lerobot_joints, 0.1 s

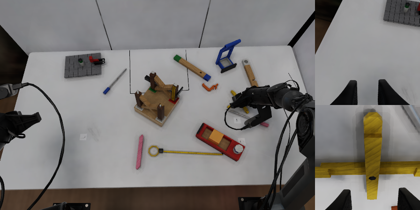R joints -10 113 -57 55 20 96, 413 -315 34, 44 21 -87, -43 90 0, 42. L joints 15 48 -54 3 55 -3, 239 377 314, 66 20 -72, 29 -96 0, 18. Camera 1 4 861, 43 1 -90, -3 -100 -2
{"right_j1.pos": -10.0, "right_j2.pos": 112.6, "right_j3.pos": -56.9, "right_j4.pos": 54.7, "right_j5.pos": 20.4, "right_j6.pos": 95.5, "right_grip.pos": 42, "left_j1.pos": 14.6, "left_j2.pos": 48.0, "left_j3.pos": -54.1, "left_j4.pos": 3.1, "left_j5.pos": 54.6, "left_j6.pos": -3.2, "left_grip.pos": 19}

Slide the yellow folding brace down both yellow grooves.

{"right_j1.pos": -9.5, "right_j2.pos": 114.3, "right_j3.pos": -57.9, "right_j4.pos": 57.6, "right_j5.pos": 19.4, "right_j6.pos": 92.7, "right_grip.pos": 41, "left_j1.pos": 14.6, "left_j2.pos": 48.0, "left_j3.pos": -54.1, "left_j4.pos": 3.1, "left_j5.pos": 54.6, "left_j6.pos": -3.2, "left_grip.pos": 18}
